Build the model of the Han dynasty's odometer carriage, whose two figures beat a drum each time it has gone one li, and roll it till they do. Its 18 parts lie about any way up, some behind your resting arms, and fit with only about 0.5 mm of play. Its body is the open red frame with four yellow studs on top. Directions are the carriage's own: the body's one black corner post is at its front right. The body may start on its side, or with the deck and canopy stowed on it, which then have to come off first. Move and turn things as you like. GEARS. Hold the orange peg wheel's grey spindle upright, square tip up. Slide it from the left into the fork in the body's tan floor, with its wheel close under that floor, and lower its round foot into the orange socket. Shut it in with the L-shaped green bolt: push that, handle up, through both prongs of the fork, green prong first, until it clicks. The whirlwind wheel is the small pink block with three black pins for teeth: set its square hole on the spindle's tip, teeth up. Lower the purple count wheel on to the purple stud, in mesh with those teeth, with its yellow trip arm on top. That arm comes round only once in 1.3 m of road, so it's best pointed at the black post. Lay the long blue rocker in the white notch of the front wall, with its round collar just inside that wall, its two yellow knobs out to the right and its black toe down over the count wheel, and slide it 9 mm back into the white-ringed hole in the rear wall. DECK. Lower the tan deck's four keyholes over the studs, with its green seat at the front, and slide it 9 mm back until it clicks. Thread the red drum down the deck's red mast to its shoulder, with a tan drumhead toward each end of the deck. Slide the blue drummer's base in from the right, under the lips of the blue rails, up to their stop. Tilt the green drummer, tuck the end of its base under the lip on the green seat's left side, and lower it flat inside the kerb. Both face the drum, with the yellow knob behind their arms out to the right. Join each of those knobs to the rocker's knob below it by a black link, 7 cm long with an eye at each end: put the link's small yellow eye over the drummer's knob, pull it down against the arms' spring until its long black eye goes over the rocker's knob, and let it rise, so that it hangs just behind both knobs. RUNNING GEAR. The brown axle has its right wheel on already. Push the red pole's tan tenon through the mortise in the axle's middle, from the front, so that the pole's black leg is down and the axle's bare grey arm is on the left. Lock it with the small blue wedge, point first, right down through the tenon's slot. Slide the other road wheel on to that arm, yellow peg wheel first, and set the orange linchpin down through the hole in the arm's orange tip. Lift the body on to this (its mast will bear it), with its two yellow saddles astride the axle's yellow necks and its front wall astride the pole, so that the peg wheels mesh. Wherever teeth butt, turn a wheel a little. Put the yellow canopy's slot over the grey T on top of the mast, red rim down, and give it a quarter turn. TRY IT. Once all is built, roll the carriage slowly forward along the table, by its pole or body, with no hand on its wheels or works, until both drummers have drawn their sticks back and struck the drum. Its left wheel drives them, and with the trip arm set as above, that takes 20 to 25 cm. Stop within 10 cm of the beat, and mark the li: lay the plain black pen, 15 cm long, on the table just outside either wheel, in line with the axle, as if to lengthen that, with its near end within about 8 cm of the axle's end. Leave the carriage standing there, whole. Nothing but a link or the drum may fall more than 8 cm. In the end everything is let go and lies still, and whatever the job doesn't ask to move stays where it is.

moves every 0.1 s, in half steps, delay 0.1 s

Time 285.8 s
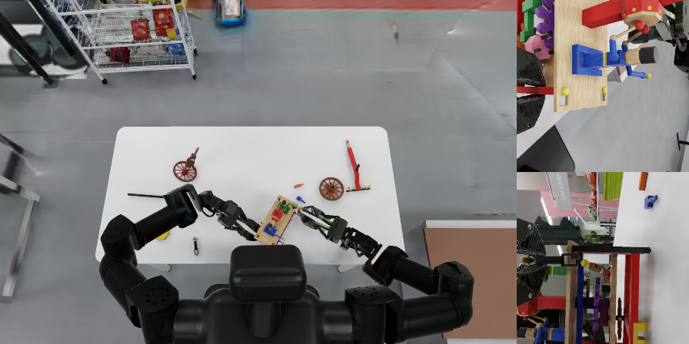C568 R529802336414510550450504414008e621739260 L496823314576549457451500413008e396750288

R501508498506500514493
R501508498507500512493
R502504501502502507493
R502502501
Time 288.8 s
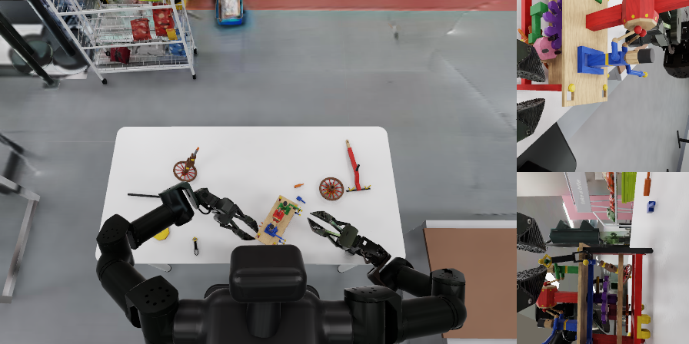C568 R538801331414499551449503414018e620743257 L492820315575550457450500413020e394749287

R501502496 L485490515
L485490516
L485490515
L486490513
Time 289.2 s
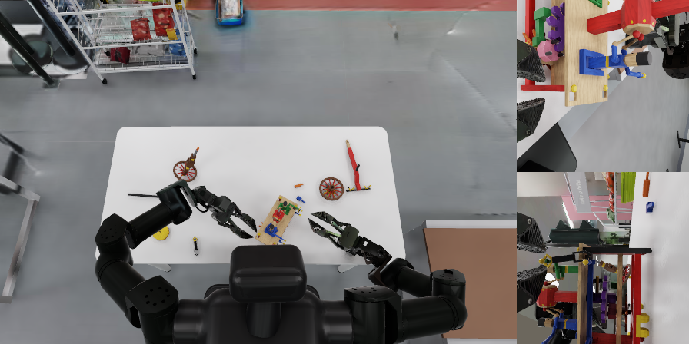C568 R539802331414499551449503414018e620743257 L490819317575550456450500413020e393748287

L486490513
L488490513
L493492510
L495496509
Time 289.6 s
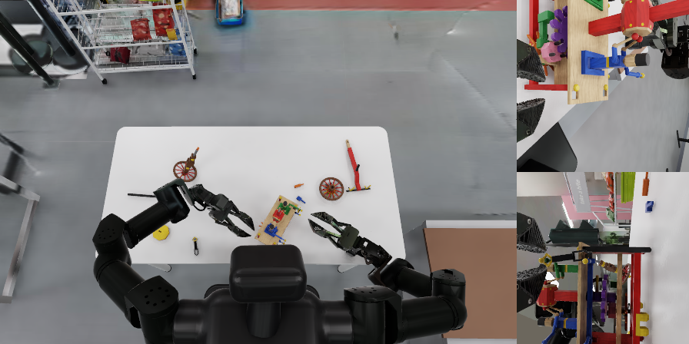C568 R539802331414499551449503414018e620743257 L488817318575550457450500413020e392747287

L498498508
L498498508
L498496506
L498496506
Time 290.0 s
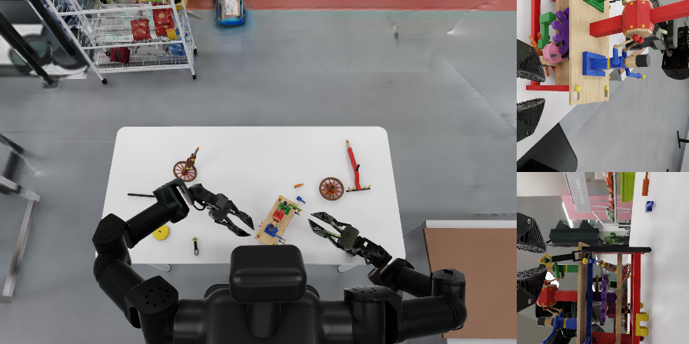C568 R539802331414499551449503414018e620743257 L488817318575550457450500413020e392747287

L499498504
hold
hold
L488492511499498504500
L477484521500496506500
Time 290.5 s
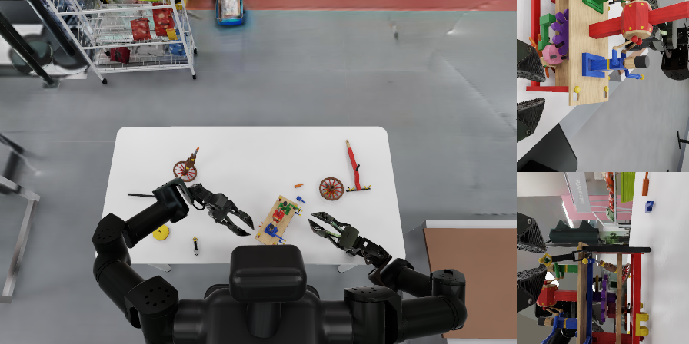C568 R539802331414499551449503414018e620743257 L488817319575550457451500413020e392746287

L475480528502490515500
L479482529502484523500
L487482530502482528500
L494486529502482530500
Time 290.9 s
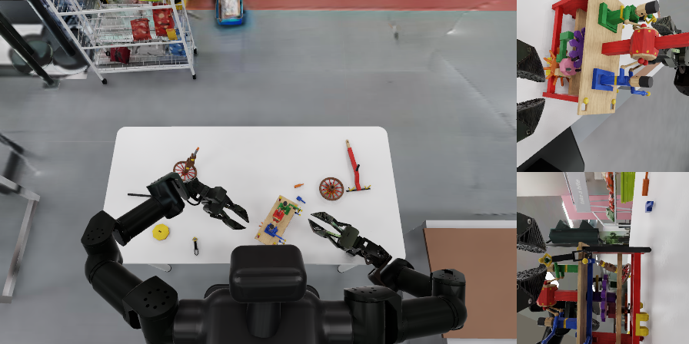C568 R539802331414499551449503414018e620743257 L483814325572560464460494409020e388740287

L501488527502484530500
L501490525504484530500
L503492526504482530500
L509494526502482530500
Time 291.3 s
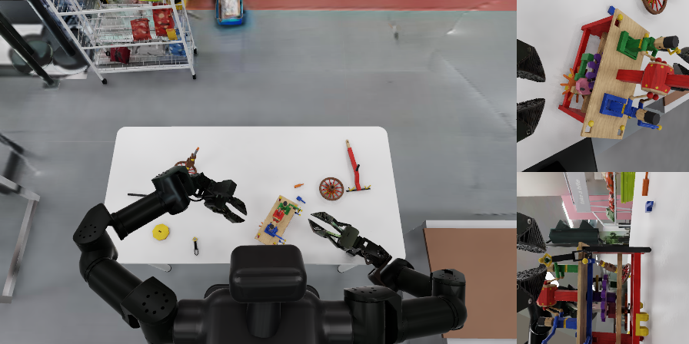C568 R539802331414499551449503414018e620743257 L481812332561575475475488404020e387734290

L512496524502482530500
L512496524502484530500e539500538
L512498524502484530500e546504542
L516498525502482528500
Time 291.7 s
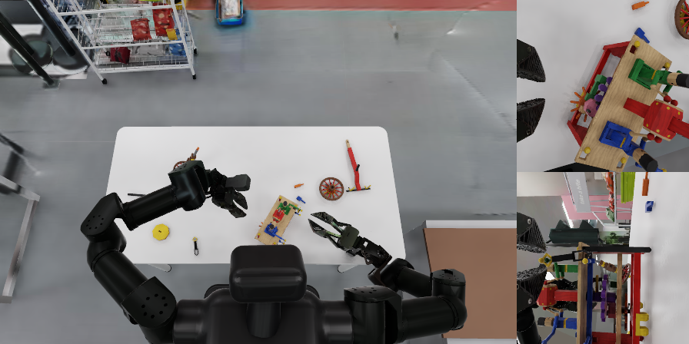C568 R539802331414499551449503414018e620743257 L482812337545587483492485401020e393732297

L514500525502482530500
L514500525502482530500
L513502527504480530500
L511504526502480530500
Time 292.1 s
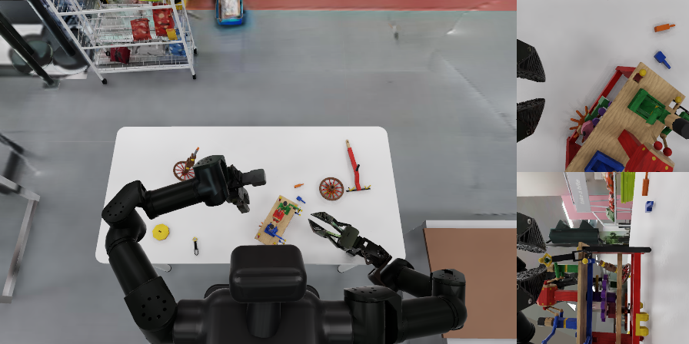C568 R539802331414499551449503414018e620743257 L484813342527596489509486401020e406732307

L512506524502482530500
L510508524502482530500
L508514521501480532500
L504512528503478532500
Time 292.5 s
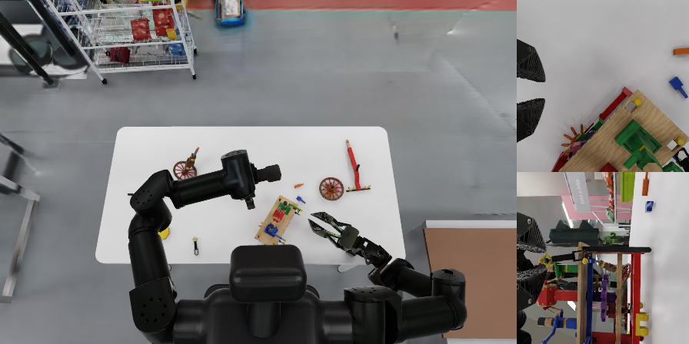C568 R539802331414499551449503414018e620743257 L487815346508599492525490404020e424730315

L498514529504480530500
L493516523503486526500
L492514514501490517500
L493512509501494511500
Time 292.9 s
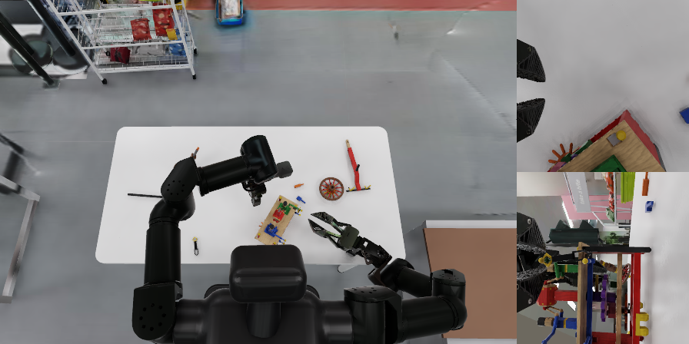C568 R539802331414499551449503414018e620743257 L488818350491599494537497407020e442721319

L493514504500496506500
L498516501500498506500e523488500
L498518501500498506500e525484501
L494510507503498505500
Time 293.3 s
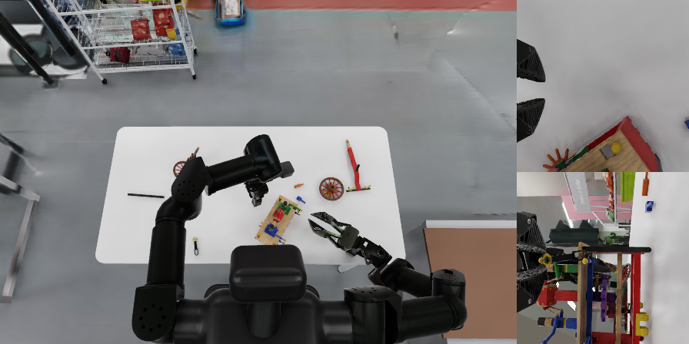C568 R539802331414499551449503414018e620743257 L487821351487599493540499408020e447720319

L493506504
hold
hold
hold
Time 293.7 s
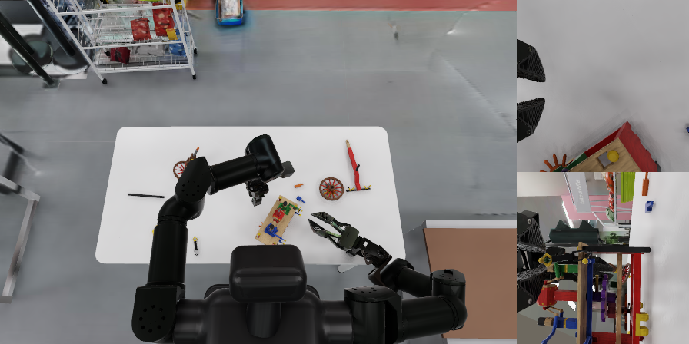C568 R539802331414499551449503414018e620743257 L487821351486599494541500409020e449719319

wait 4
L502480501500502500500
L506462500500504500500
L516434496500514494500
L521418492499522489500e469418508
L522408488500530485505e462404504
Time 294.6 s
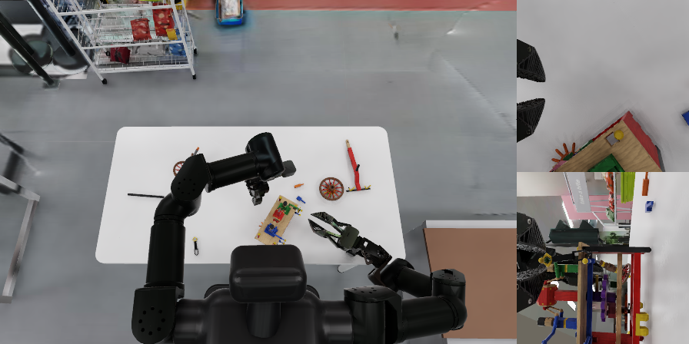C568 R539802331414499551449503414018e620743257 L489813350488599493535498406020e446713320

L518408487502534486505
L518416480502534486500
L522422475502534486500
L520428473500534485500
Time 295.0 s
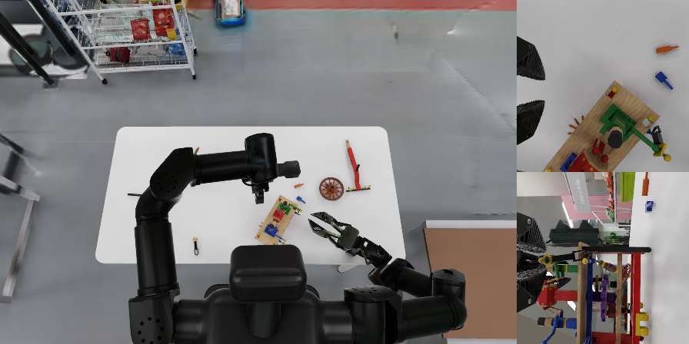C568 R539802331414499551449503414018e620743257 L494794345499600495510495401025e437696319

L520430473500532485500
L520436473500532485500
L522438473501534484500
L520444473501534484500
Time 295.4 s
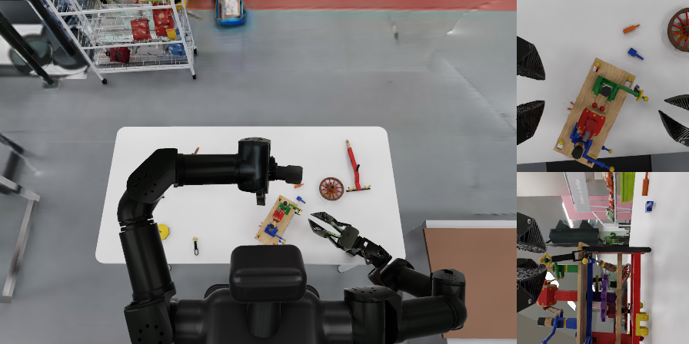C568 R539802331414499551449503414018e620743257 L498782341508599494489495401025e430687316

L519448470500532485500
L520456468500532485500
L523460471500532485500
L519476476499528487500
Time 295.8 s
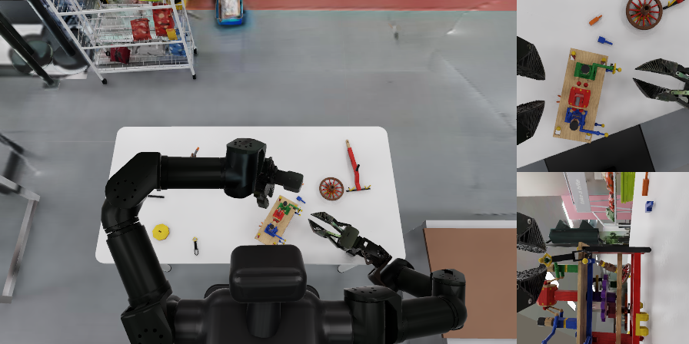C568 R539802331414499551449503414018e620743257 L503772335518598490466497406025e422681312

L516490482501522490500
L509498484500514494500
L506506487499508498500
L505512491498506499500
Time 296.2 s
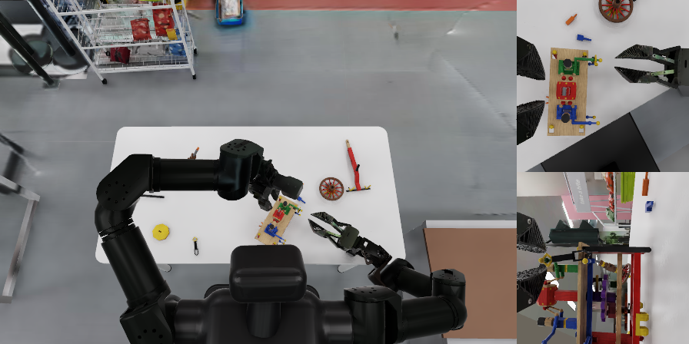C568 R539802331414499551449503414018e620743257 L506770332523597488454500411025e419681311

L505514491e498518506
L505514491498504499500e498520506
L507510491
L504504495
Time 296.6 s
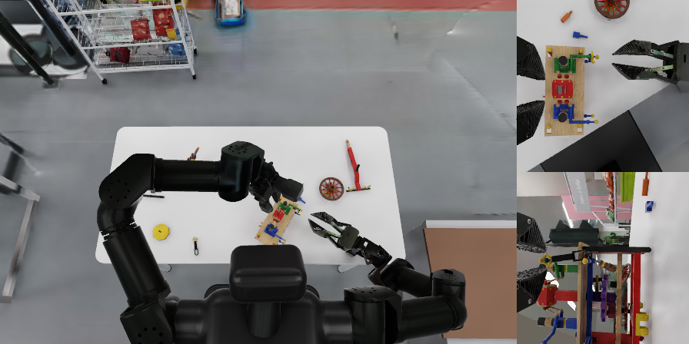C568 R539802331414499551449503414018e620743257 L507772331523596487452500413025e419684312

hold
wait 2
L505512497
L507524496502502499500
L510536493
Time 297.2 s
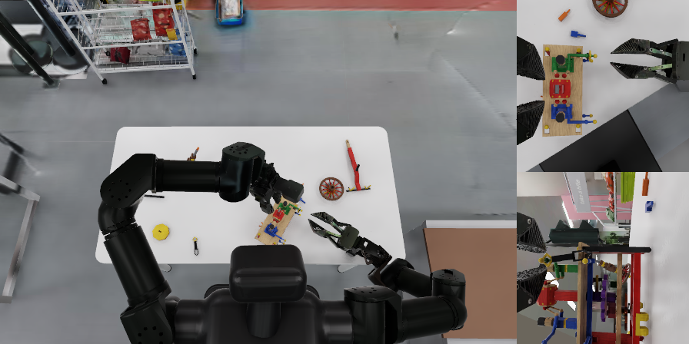C568 R539802331414499551449503414018e620743257 L508774331524596487451500413025e419685313

L511540491
L506528493
L503524497
L504524499
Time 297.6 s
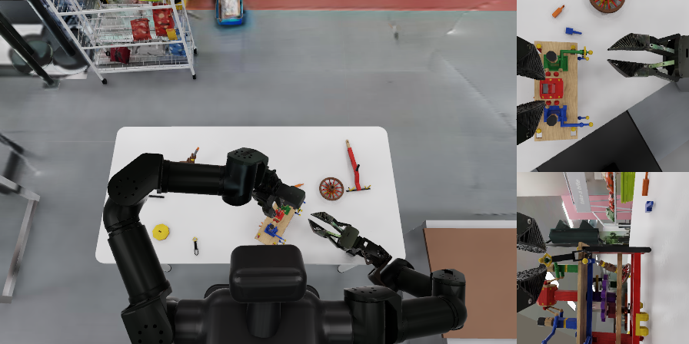C568 R539802331414499551449503414018e620743257 L510780329524596487450501413025e421688315

L505524497
L502514499
L500512500
L500514500
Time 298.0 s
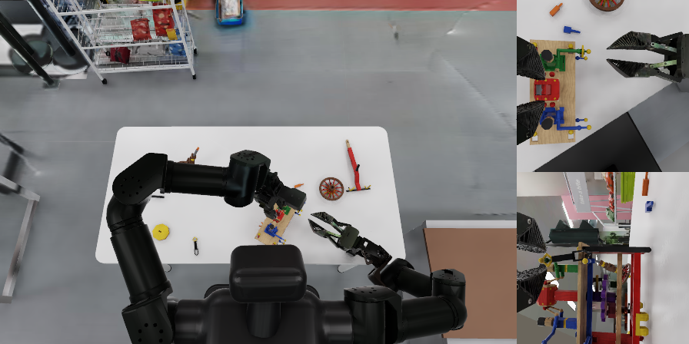C568 R539802331414499551449503414018e620743257 L511783329524596487450501413025e422690315

L502518499e505520506
L502514499e503518505
L503510497
L502510499
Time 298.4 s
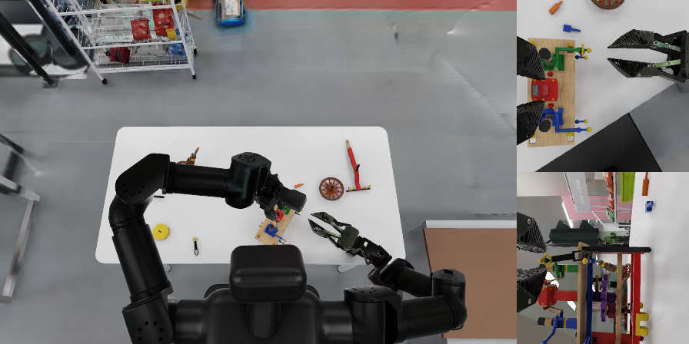C568 R539802331414499551449503414018e620743257 L511786329524596487450501413025e423693316

L501508498500500500475
L500504500499498502475
L499502502499498502483
L498502499500500500489
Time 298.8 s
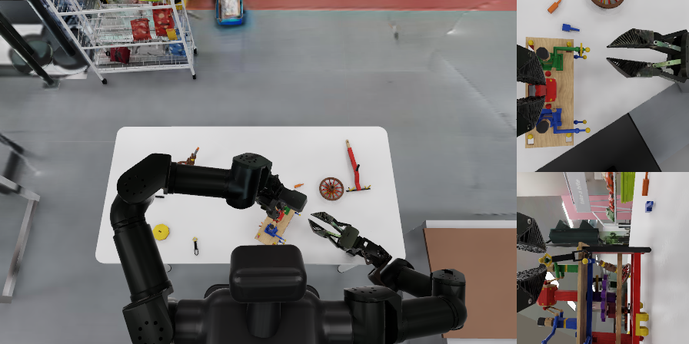C568 R539802331414499551449503414018e620743257 L511787329524596487451501413012e423693316

L498502499500500500489
L498502499500500500489
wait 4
R497502503501500490505
R492502506502502480505
R488496513502504471500
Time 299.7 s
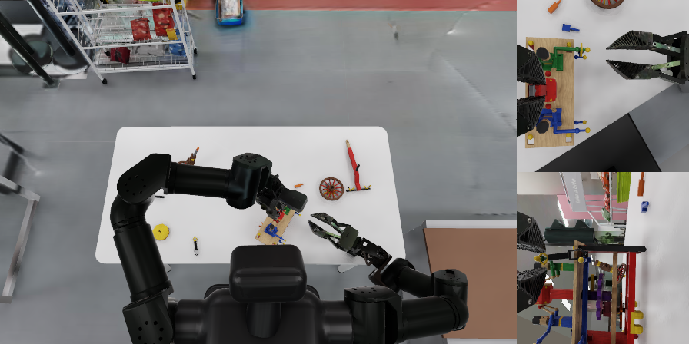C568 R539803330414504551449505414020e621741257 L511787329524596487451501413012e423693316

R483492514503504470500
R476490518503502482500
R471492521
R474496519
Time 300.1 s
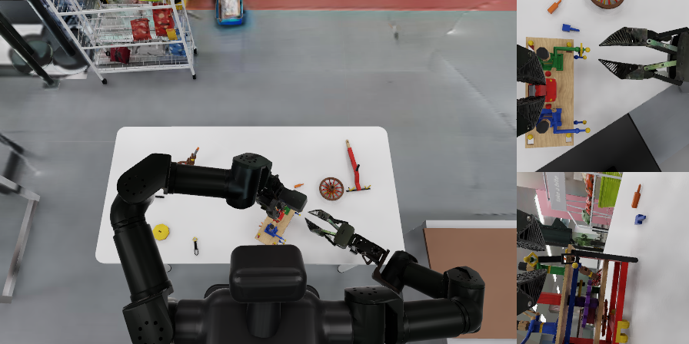C568 R535804333417518553448514415022e624733256 L511787329524596487451501413012e423693316

R484496512
R487496511
R484498512
R484496512
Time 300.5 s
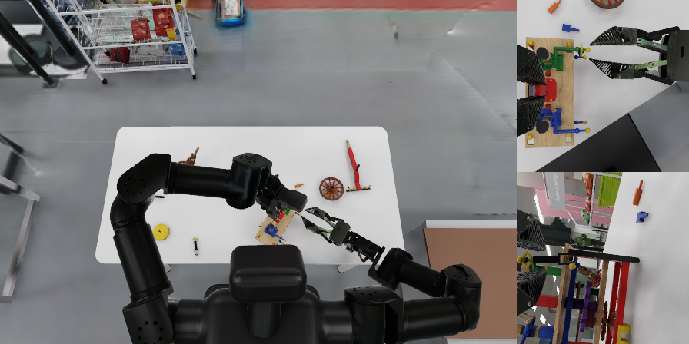C568 R532804335417518553449514415022e624735258 L511787329524596487451501413012e423693316

R484498512
R489498509
R489496509
R491498510
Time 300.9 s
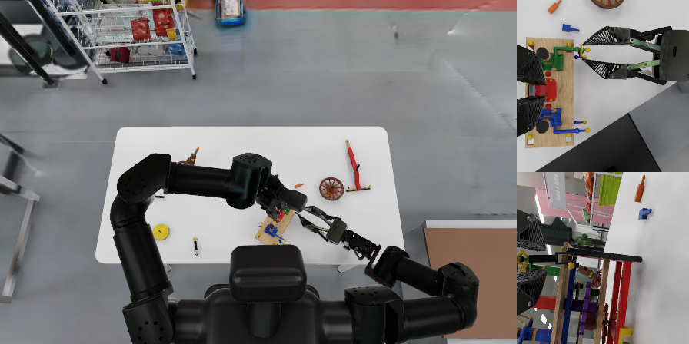C568 R530804336417518553449514415022e623736258 L511787329524596487451501413012e423693316

R491496510
R494496507502500499478
R496496505501500498478
R497494503500500500485
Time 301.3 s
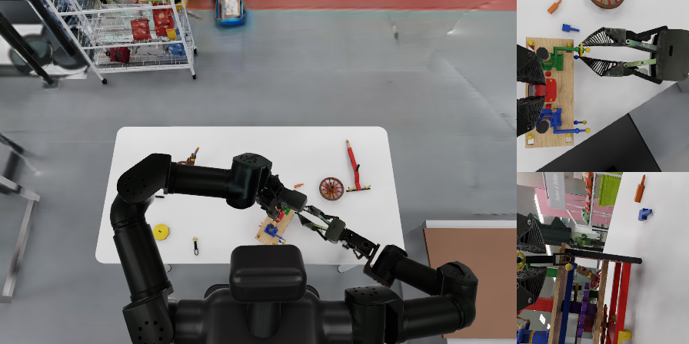C568 R529805337417518553449514415012e623736259 L511787329524596487451501413012e423693316

R499496504502500501493
R499496502502500501493
R499498502500500500493
hold
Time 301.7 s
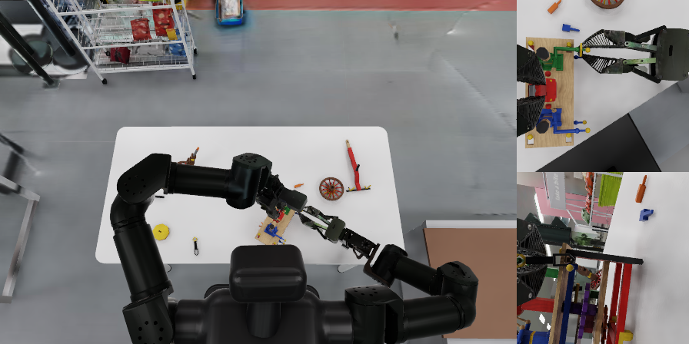C568 R529804337417518553449514415008e623736259 L511787329524596487451501413012e423693316

hold
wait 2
R500500500497502495493
R502500499495502488493
R503496497494500486493
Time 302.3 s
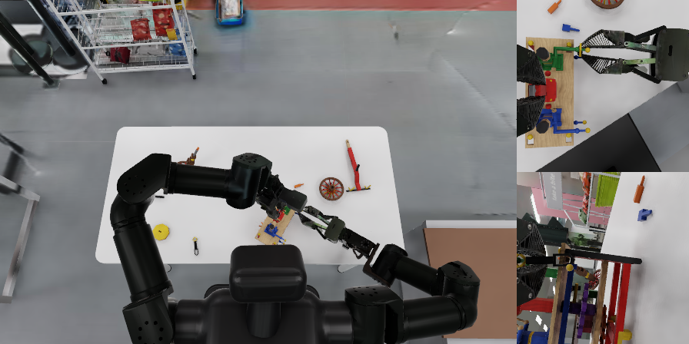C568 R529805337418521553449515416008e623734259 L511787329524596487451501413012e423693316

R503494497494500486493
R502496499491502487493
R502496499491502487493
R502494499494500486493
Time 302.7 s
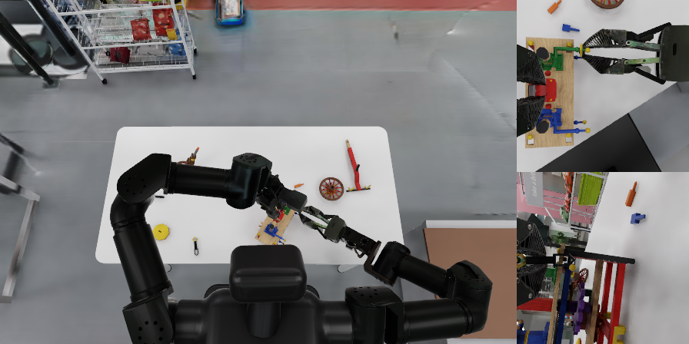C568 R530805337422533552449515415008e626728257 L511787329524596487451501413012e423693316

R502494499494500486493
R502496499493502488493
R503496497493500488493
R503496497494500486493
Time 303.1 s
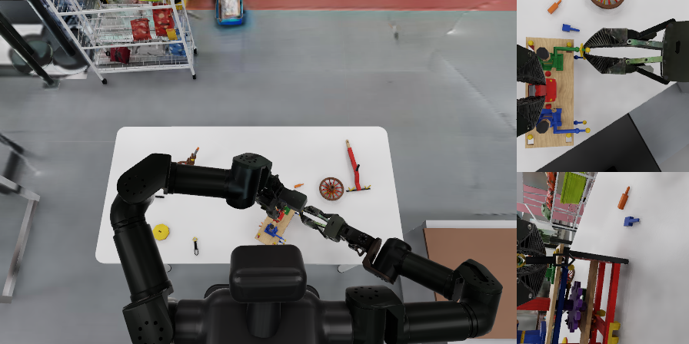C568 R531805336426544551450515415008e627723256 L511787329524596487451501413012e423693316

R502494499494500486493
R498494499491500495493
R498496499488500505493
R499502498488500507493
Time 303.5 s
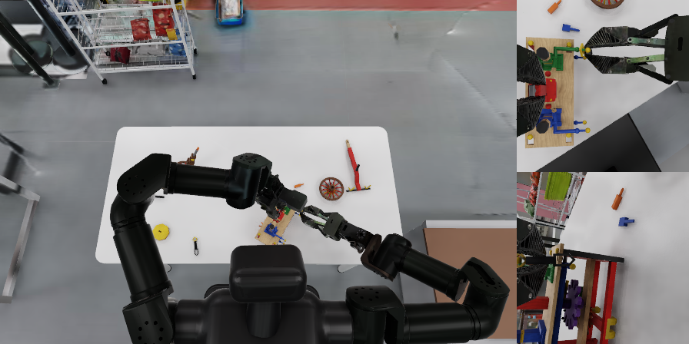C568 R531804336429551548451513414008e628720255 L511787329524596487451501413012e423693316

R500502500488502507493
R498500499488500507493
R498500499488500507493
R499504502494500505493
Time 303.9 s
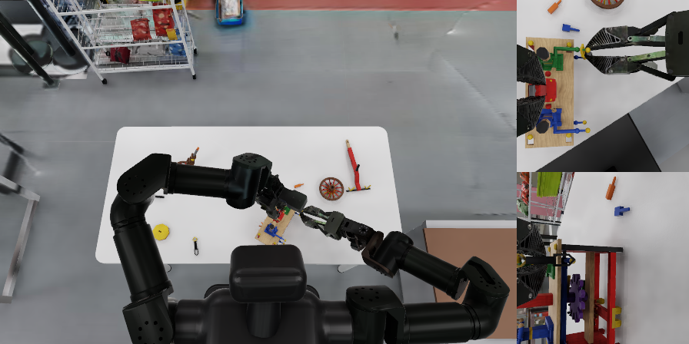C568 R531804335426552543451502413008e628720256 L511787329524596487451501413012e423693316

R499510502
R499514498501500502493
R497516495
R500514494
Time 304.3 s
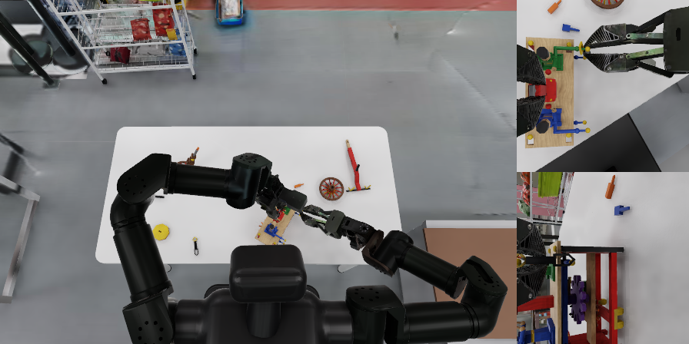C568 R531805336425550543451501413009e628721256 L511787329524596487451501413012e423693316

R499506498
R499504496
R501504498
R501504498
R501504496
R499504496
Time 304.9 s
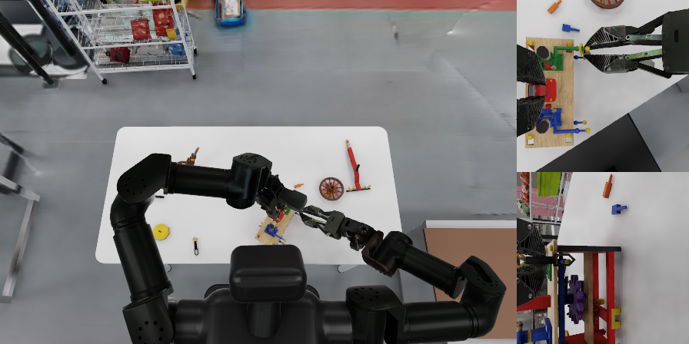C568 R531806335425550543450500413009e627722257 L511787329524596487451501413012e423693316

hold
hold
hold
hold
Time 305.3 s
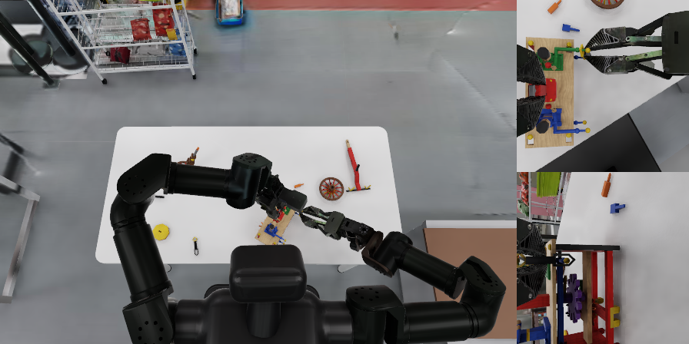C568 R531806335425550543450500413009e627722257 L511787329524596487451501413012e423693316

R498500501504500507493
R498500501507500512493
R501508498507500512493
R500506500507500512493
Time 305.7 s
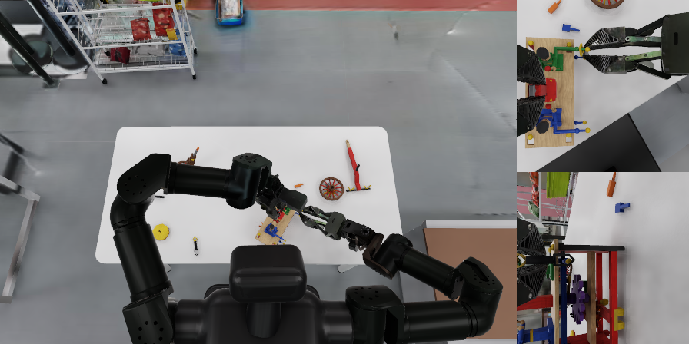C568 R530806336422544545450501413009e627724257 L511787329524596487451501413012e423693316

R498506499506500514493
R496502501506500514493
R496500501506500514493
R496500501509500513493
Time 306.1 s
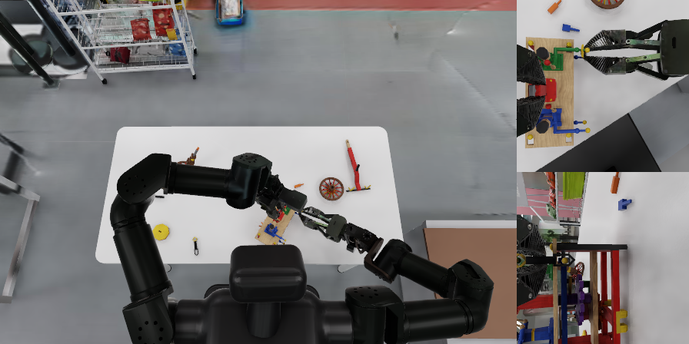C568 R530805336418532547450500413009e625729258 L511787329524596487451501413012e423693316

R500508500507500512493
R498506499506500514493
R500506500507500512493
R500506500507500512493
